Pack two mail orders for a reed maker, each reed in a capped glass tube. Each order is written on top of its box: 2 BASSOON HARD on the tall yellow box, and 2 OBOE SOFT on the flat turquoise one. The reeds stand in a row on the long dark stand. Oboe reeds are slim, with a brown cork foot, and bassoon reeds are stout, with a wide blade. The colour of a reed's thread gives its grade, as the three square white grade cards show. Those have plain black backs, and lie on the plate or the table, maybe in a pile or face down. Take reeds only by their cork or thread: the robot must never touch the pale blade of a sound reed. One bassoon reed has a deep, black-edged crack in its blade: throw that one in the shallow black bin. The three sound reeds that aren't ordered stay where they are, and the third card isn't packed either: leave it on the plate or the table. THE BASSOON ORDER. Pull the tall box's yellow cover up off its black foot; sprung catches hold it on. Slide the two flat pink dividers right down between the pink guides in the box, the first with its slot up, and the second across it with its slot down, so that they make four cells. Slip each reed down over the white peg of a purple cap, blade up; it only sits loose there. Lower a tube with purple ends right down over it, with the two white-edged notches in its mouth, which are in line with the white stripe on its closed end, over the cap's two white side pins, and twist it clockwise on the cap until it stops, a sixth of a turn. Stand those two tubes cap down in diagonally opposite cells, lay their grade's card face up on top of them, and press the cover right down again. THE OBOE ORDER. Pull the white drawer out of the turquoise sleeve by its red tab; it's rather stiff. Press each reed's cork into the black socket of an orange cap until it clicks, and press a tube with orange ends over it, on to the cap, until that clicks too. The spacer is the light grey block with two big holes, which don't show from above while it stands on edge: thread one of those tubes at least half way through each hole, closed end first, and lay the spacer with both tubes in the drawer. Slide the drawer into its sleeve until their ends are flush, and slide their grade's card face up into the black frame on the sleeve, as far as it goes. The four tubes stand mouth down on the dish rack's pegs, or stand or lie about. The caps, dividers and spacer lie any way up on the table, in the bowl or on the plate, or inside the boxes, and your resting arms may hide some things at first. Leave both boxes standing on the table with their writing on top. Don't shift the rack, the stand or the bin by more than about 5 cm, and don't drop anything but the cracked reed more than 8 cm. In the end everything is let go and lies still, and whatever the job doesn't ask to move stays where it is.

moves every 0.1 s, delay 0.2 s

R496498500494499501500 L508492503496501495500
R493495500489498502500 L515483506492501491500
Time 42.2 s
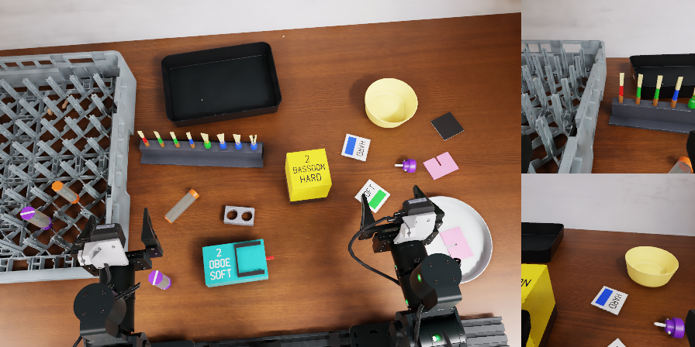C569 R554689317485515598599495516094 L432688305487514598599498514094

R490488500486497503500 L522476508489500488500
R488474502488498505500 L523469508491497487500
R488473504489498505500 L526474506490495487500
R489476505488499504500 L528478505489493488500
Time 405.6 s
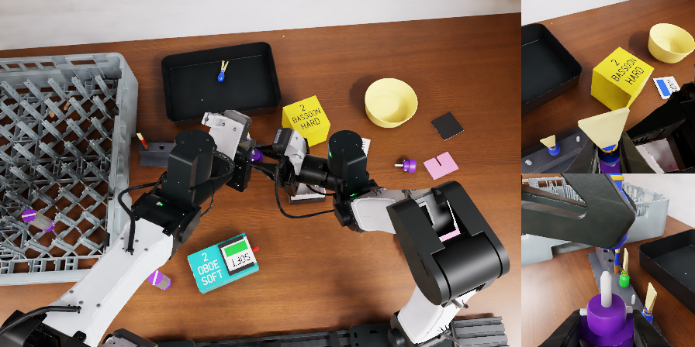C569 R491697337407519531532500595029 L490682339550549571586483451013

R501501502
R501501502
hold
hold
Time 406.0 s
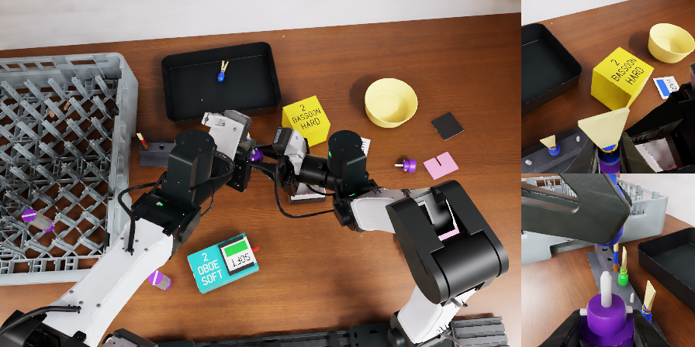C569 R491697338407520532533500595029 L490682339550549571586483451013

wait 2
L500501500
L500502500
L500504500
L501504501
L501504501
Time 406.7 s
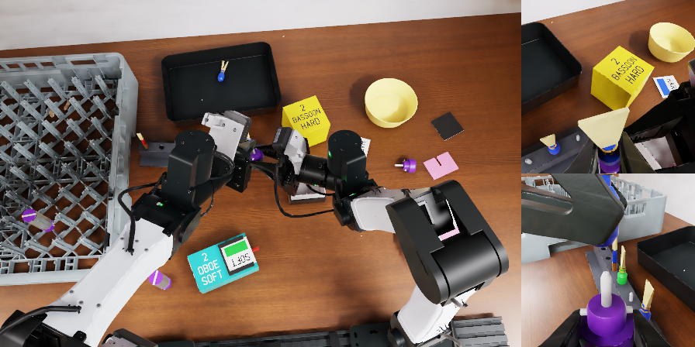C569 R491698338407520532533501594029 L490682339550550571586483452013

L501504502
L501506502
L502506502
L502506502
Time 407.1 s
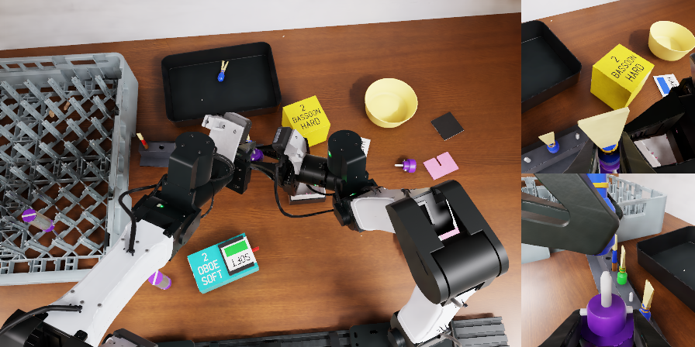C569 R491698338407520532533501594029 L490683339550549571586483451013

L501506502
L500505502
L500505502
L500505503
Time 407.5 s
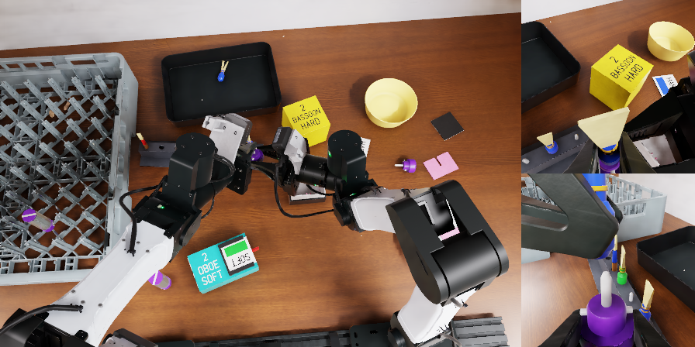C569 R491698338407520532533501594029 L491683338550549572586483451013

L500505502
L500506502
L500504501
L500502501
hold
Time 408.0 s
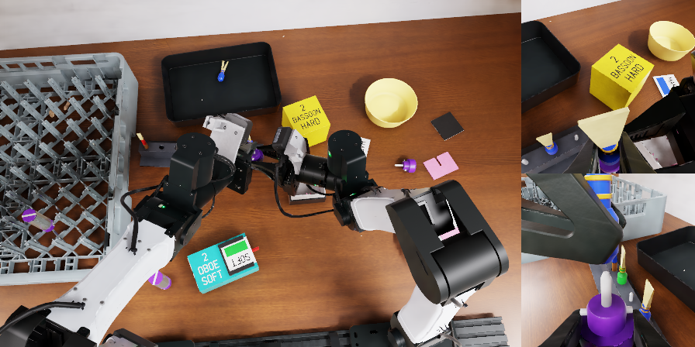C569 R491698338407520532533501594029 L491684339550549571586483451013

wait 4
L500500500
L500501500
L500502500
L500503501
L500505500
L500505499
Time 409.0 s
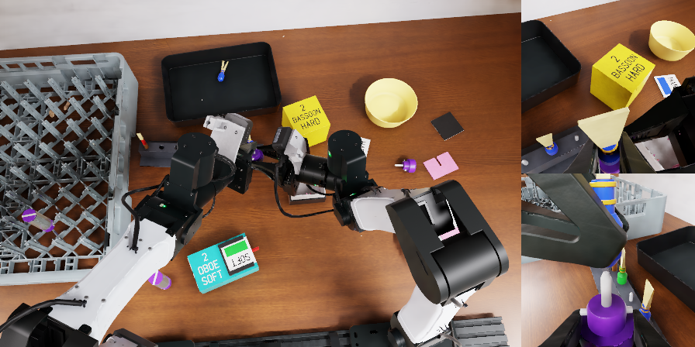C569 R491698338407520532533501594029 L491684339550549572586483451013

L500505499
L500505499
L500505499
L501505498
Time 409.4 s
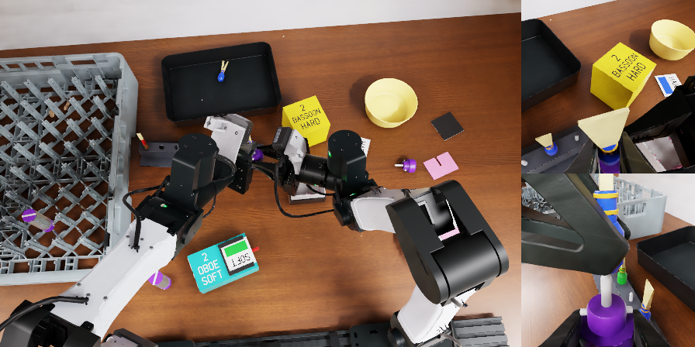C569 R491698338407520532533501594029 L491685339550549572586483451013

L501504499
L500503499
L500503499
L500502498
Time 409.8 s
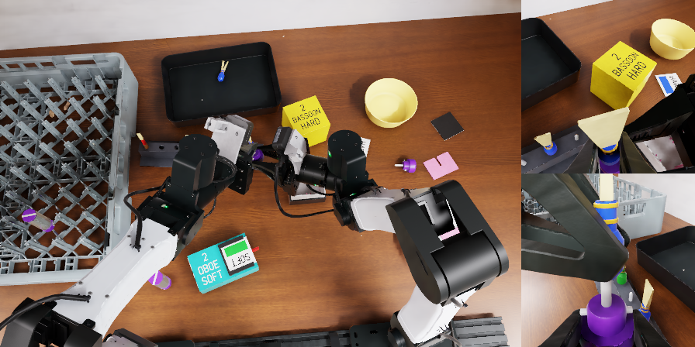C569 R491698338408520532533501594029 L491686339550549572586483451013

L500502499
L500502499
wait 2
L500504499
L501507499
L501507499
L501508499
L501508499
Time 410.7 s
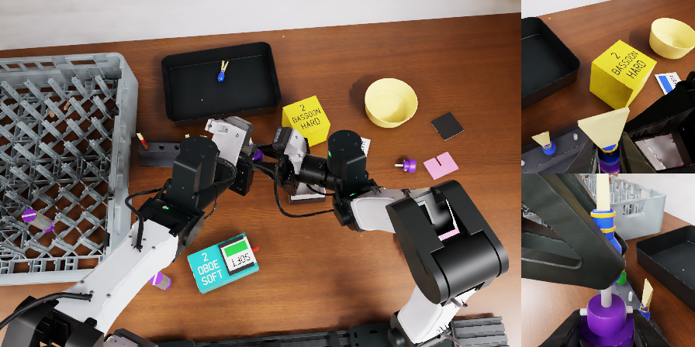C569 R491698338408520532533501594029 L491687339550549572586483451013

L501507499
L500505499
L500502500
hold
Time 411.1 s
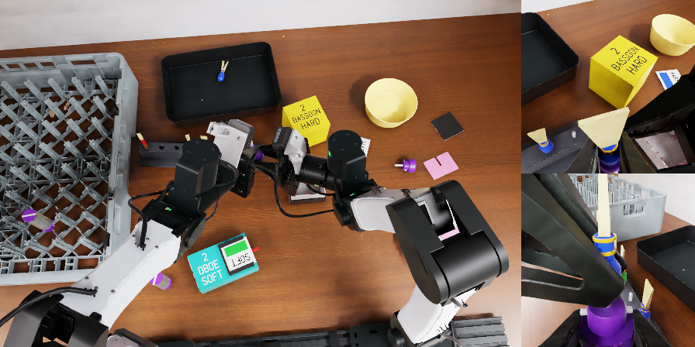C569 R491698338408520532533501594029 L492689339550549572586483451013

hold
hold
L500501500499500500516
L500501500499500500516
L500500500500500500512
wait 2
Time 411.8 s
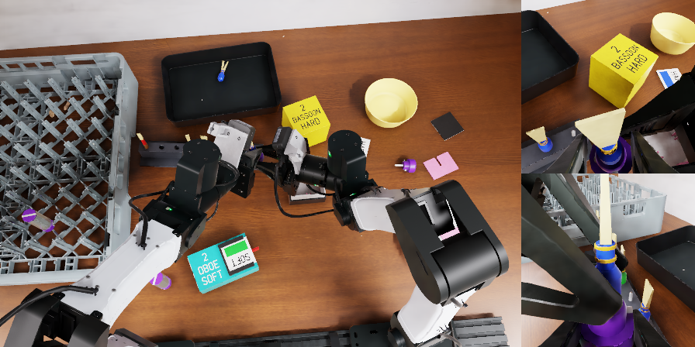C569 R491698338408520532533501594029 L492690339550549571586483451027

hold
L491491492
L483483484501500500500
L479475476
L478468476505500498500
L476480473499498500500
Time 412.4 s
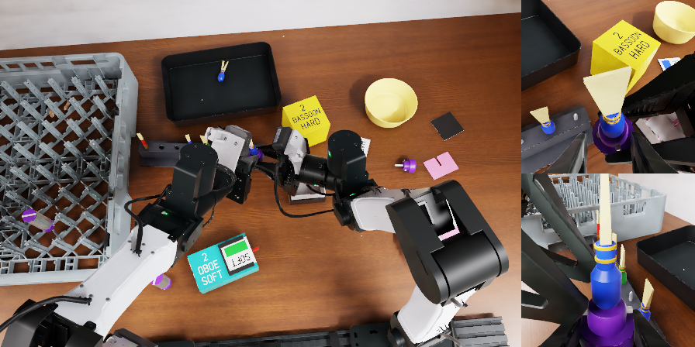C569 R491698338408520532533501594029 L488689334548552570587483453027

L474493472493495501500
L479496480494495501500
L478497481493492501500
L474500477490490502500
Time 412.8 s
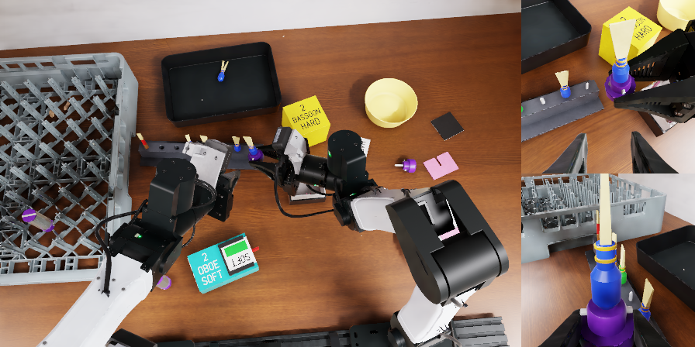C569 R491698338408520532533501594029 L480687324544559568589482457027

L479496485494491501500
L479494487496491501500
L476500481493490502500
L476499481493490502500
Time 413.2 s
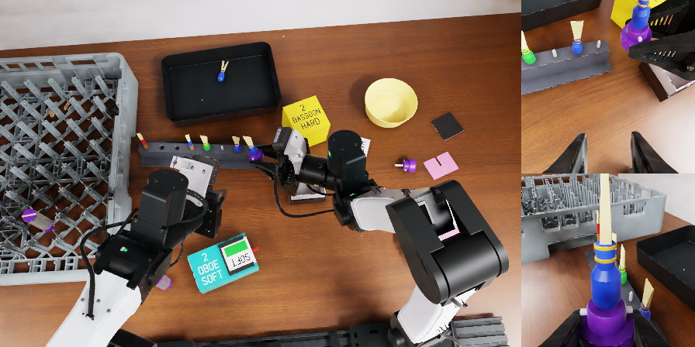C569 R491698338408520532533501594029 L474690316537570561592480466027

L475497480494488502500
L472497477493487503500
L473495479495487503500
L472493480496486503500
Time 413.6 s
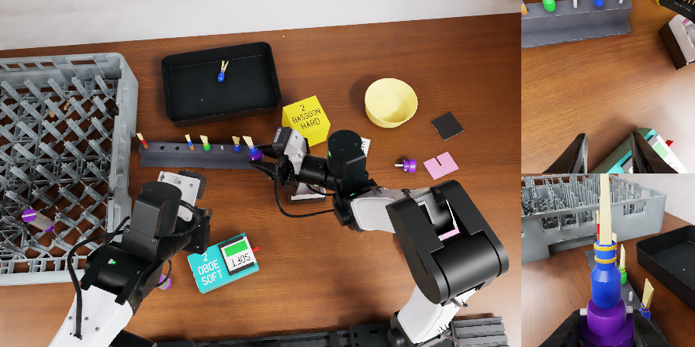C569 R491698338408520532533501594029 L466694305527580553596481479027

L471494477496486504500
L471493476496486504500
L472494476496486504500
L473496475495487505500
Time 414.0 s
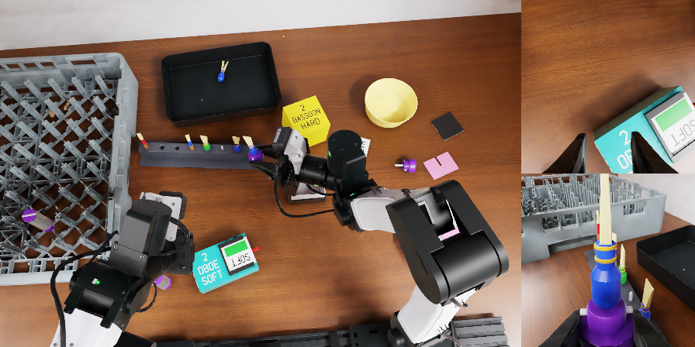C569 R491698338408520532533501594029 L457696294516587546599486492027

L475496477496488505500
L479498481496490505500
L483500485496492504500
L486501488496494504500
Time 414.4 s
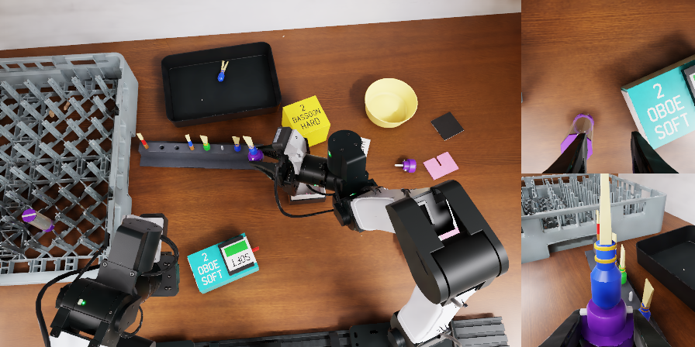C569 R491698338408520532533501594029 L450697284506593537600492504027

L489501490497496503500
L491501492498497503500
L493503495498498502500
L495505497
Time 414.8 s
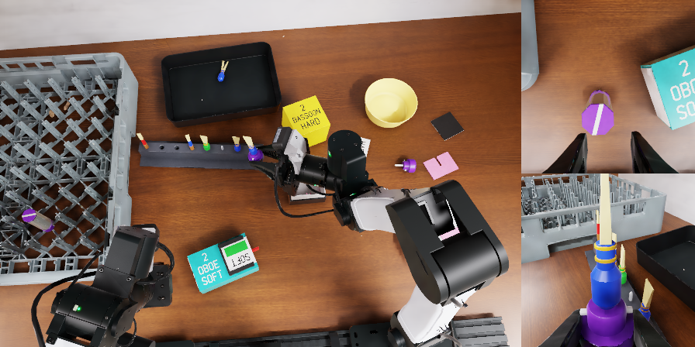C569 R491698338408520532533501594029 L447699279501595531600497508027

L496508498498499501500
L497508498498500501500
L498508499498500501500
L499507500498501501500
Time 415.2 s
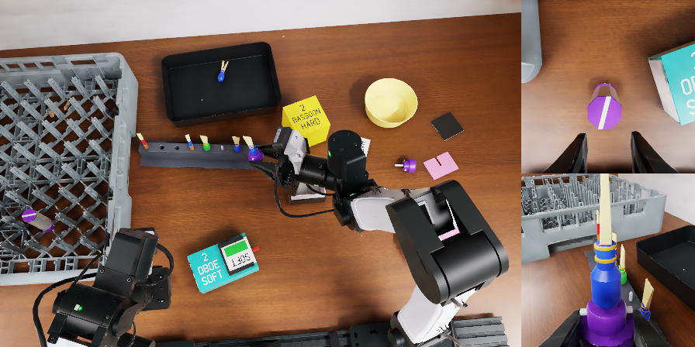C569 R491698338408520532533501594029 L446701278499596528600498509027

L499504501
L499502502
L499500502
L499500502
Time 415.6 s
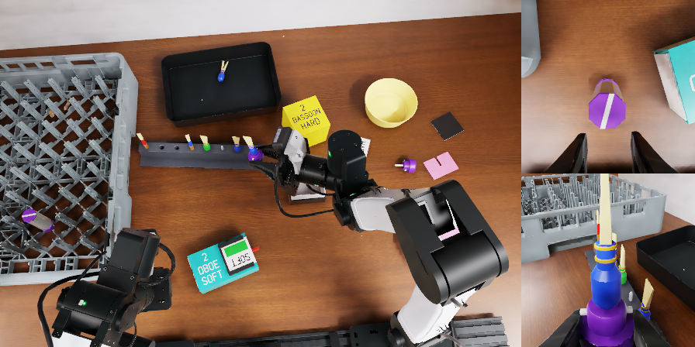C569 R491698338408520532533501594029 L446703277499597526600499509027

L499500502
L499500502
hold
hold
hold
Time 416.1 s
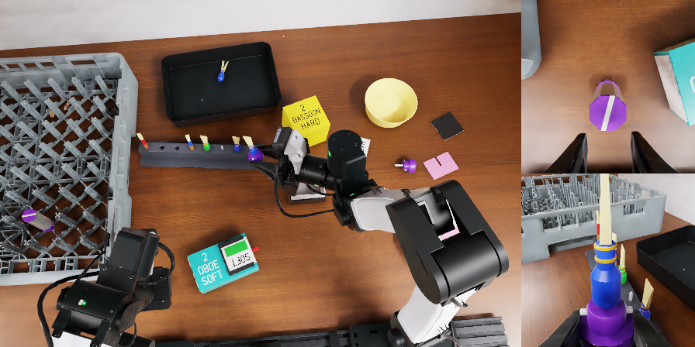C569 R491698338408520532533501594029 L445703278499597526600499508027

hold
L500503501500500500516
L500506502500500500516
L499508502500500500507
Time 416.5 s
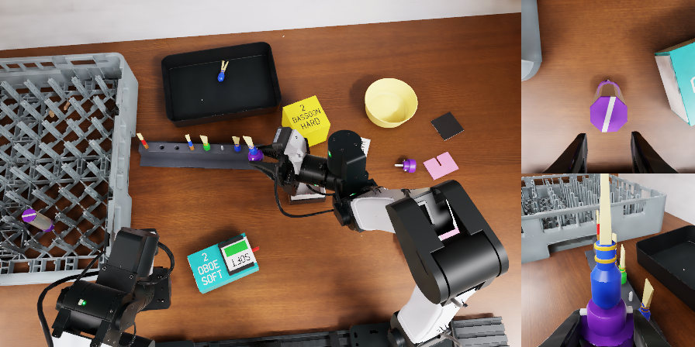C569 R491698338408520532533501594029 L445703278499596527600499508036

L499508501
L500505500
L500506500
L500507502
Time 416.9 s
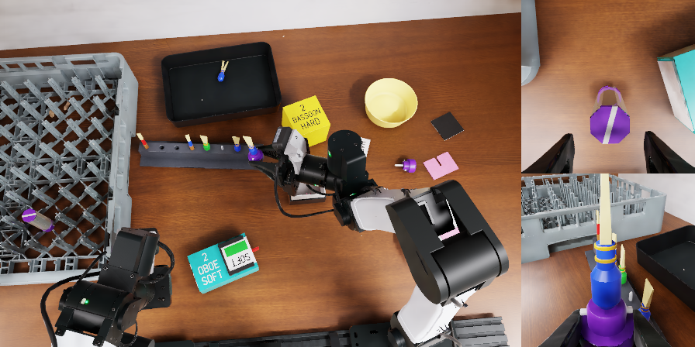C569 R491698338408520532533501594029 L445706279499596527600499508043

L500509501
L501509501
L501509501
L501509501
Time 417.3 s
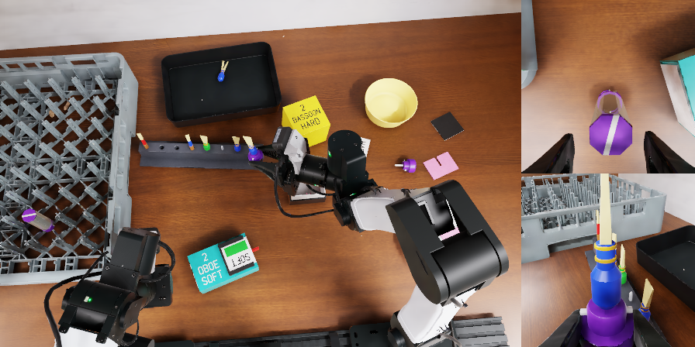C569 R491698338408520532533501594029 L445708279499596528600499508043

L500509501
L500508501
L501508501
L501508501
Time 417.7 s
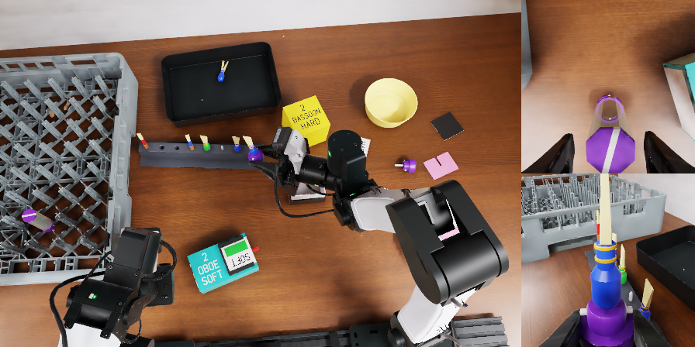C569 R491698338408520532533501594029 L445711280498596527600499508043

L501509501
L501507500
L501504499
L501502499
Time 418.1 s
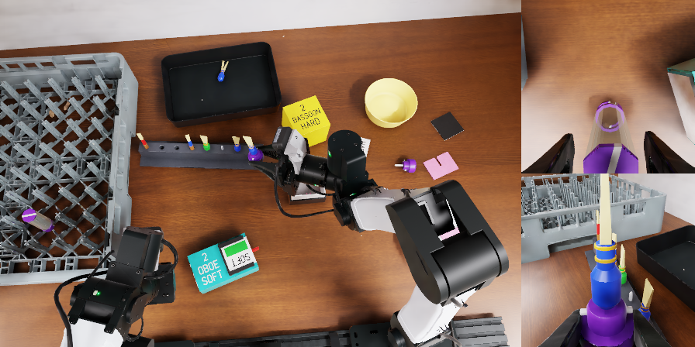C569 R491698338408520532533501594029 L445713281498596527600500508043

hold
hold
hold
L501500500500501500460
L501500500500500500460
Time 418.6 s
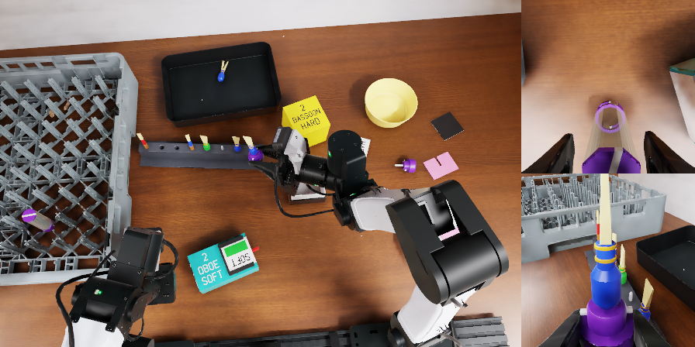C569 R491698338408520532533501594029 L445714281498596527600500508043

L501500500500500500476
L501500500500500500476
L501500500500500500475
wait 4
R500500493506499498490 L501486502502500499490
R500500486512498496490 L501472504503500499490
R500501479516497494490 L505459510506500499490
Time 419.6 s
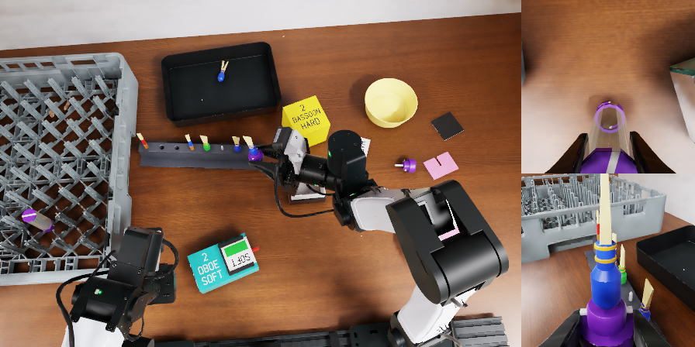C569 R491697338407520533533500594029 L445714281498596527600500508026

R500501473518496493490 L509451519510500498490
R500499474519496494490 L514451522512500497490
R501499475519496494490 L515453522512499497490
R501501478515497494490 L513459520511498498490
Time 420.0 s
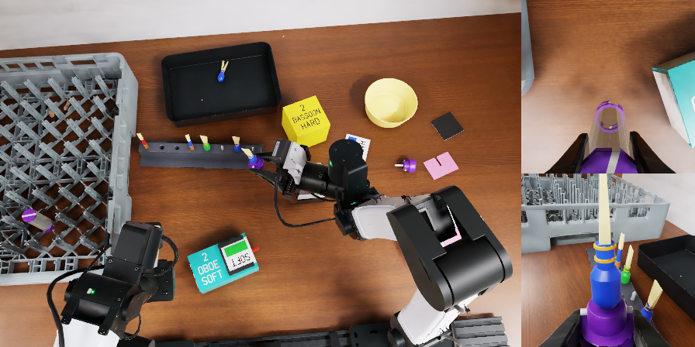C569 R491697333407518533530483594029 L448703283500595530600498505026

R501501479514497494490 L514460520511498497490
R501500479515497495490 L516459520512498496490
R501501479515497495490 L517458520512498496490
R501502479514497495490 L519457518513497494490
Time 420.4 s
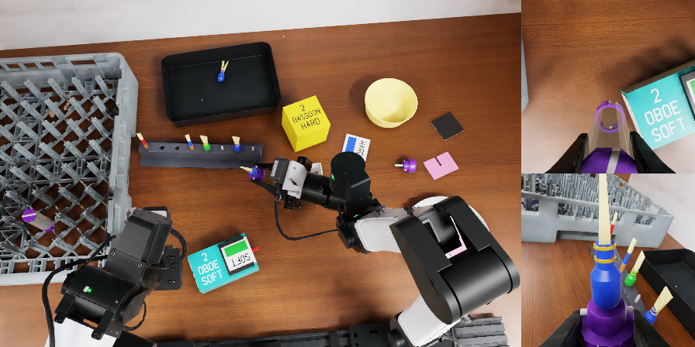C569 R492697328407518534527468591029 L454692289505592539600493503026

R502502479514497494490 L521456518513497493490
R503501479513498495490 L521457517513497493490
R502501484510498496490 L523456516513497492490
R501502489506499497490 L524455514512497491490
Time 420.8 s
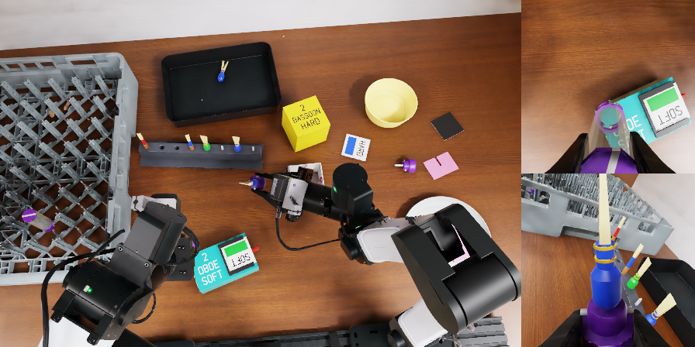C569 R493697323407517534523455586029 L462682293511587547599487501026

R500502492503499498490 L525453513513496490490
R500502491 L516462511511496492490
R500502491 L516463510510496492490
R500502491 L519462509509497491490
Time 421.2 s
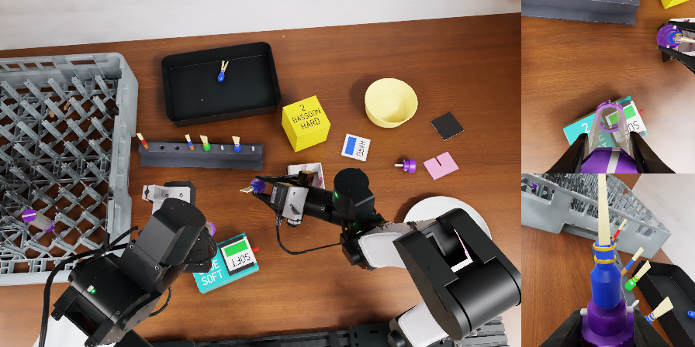C569 R493697323408517535522451584029 L471673296518582554598479498026

R500501494 L523458509510497489490
R500500496 L516465508509497491490
R500500498 L513471510508497493490
L512475512507497494490
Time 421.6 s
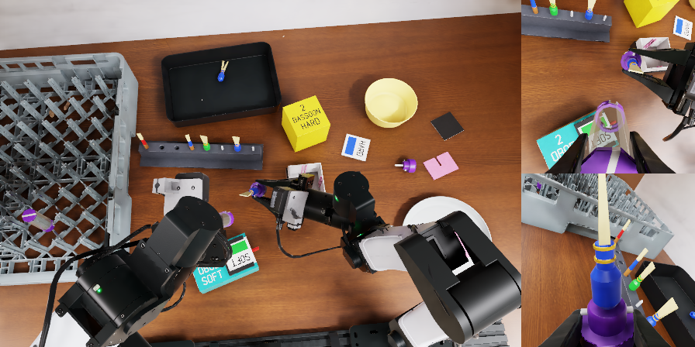C569 R493697321408518534521450584029 L478666298525577559596472497026

L509477511506498495490
L504484510505498496490
L501488509505498497490
L500492509504498498490
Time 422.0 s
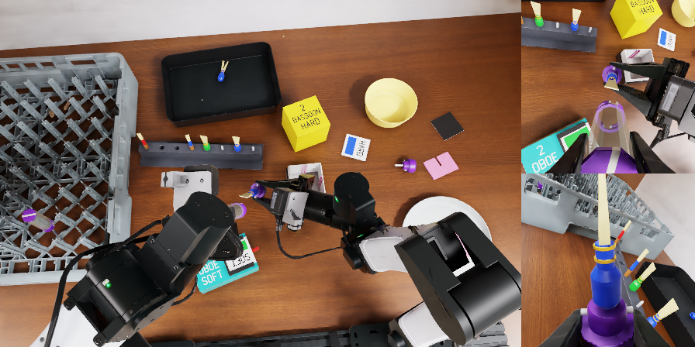C569 R493697320407517534521450584029 L482663300527575561595468496026

L499497507503499500490
L498501507
L496504507
L495505507
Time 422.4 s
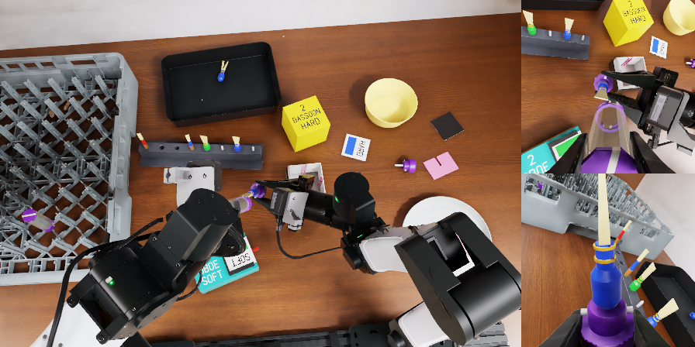C569 R493697320407517534521450584029 L483662302529572563594466496026

L495503505
L496500503
L497498503
L497498503
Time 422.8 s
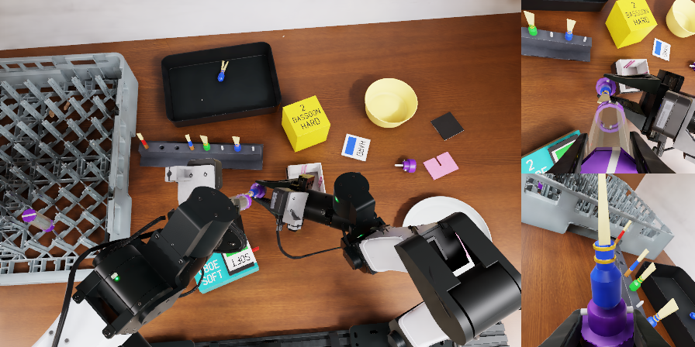C569 R493697320407518534521450584029 L483664303528572563594467497026

L497498502
L497498501
L498498501
L499498500
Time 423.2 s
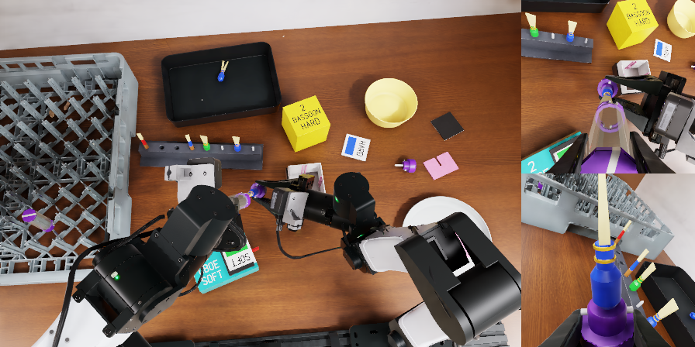C569 R493697320407517534521450584029 L483664304527572563594467496026

hold
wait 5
L500500501
L499502503
L499504504
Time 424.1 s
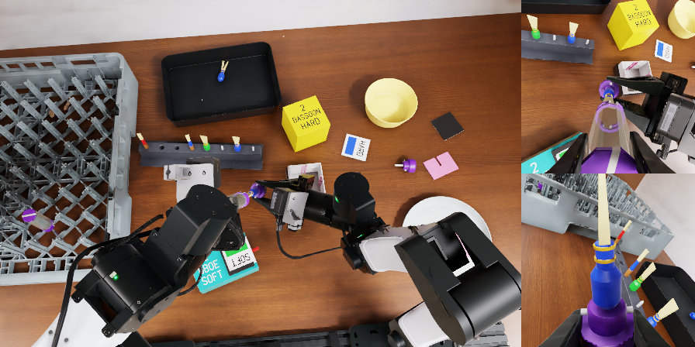C569 R493697320407518534521450584029 L482664304527572564594467496026

L499506504
L500506503
L501506502
L501506501
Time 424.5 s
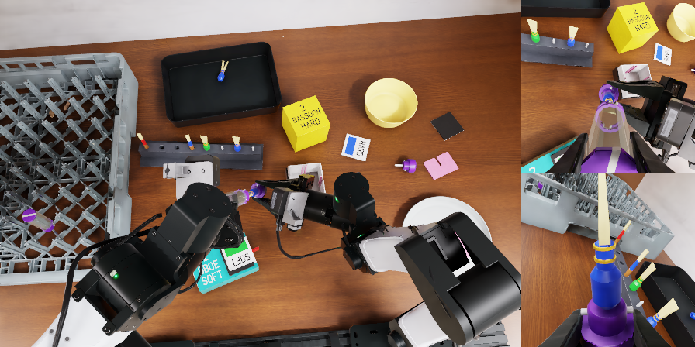C569 R493697320407518534521450584029 L482664305528571565594467496026

L500506501
L500505501
L500505501
L500504501
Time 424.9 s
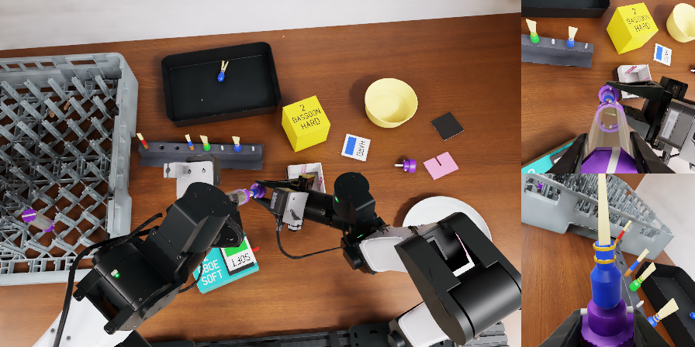C569 R493697320407518534521450584029 L482665305528571565594467496026

L501504501
L501503501
hold
hold
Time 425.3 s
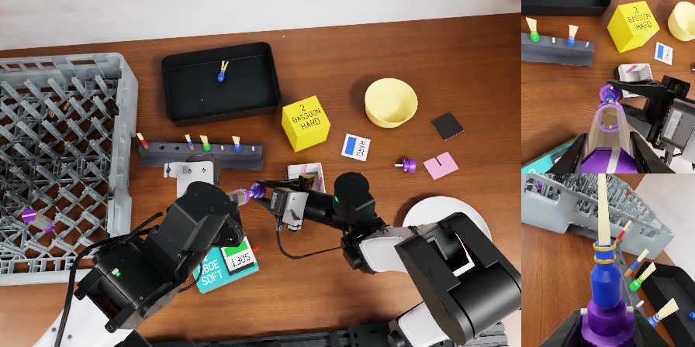C569 R493697320407518534521450584029 L482666306528572564594467496026

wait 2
L500501500
L501502501
L501503502
L502504502
L501505501
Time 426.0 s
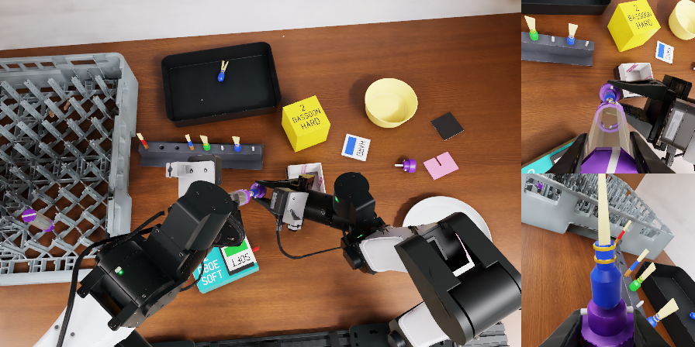C569 R493697320407518534521450584029 L483666306528572564594467496026

L501504501
L501504501
L501503502
L502505502
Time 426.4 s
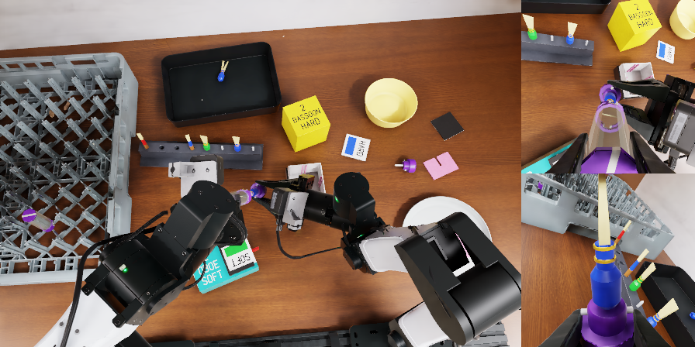C569 R493697320407518534521450584029 L483668307528572564594467496026

L502506503
L502507503
L502507503
L502507503
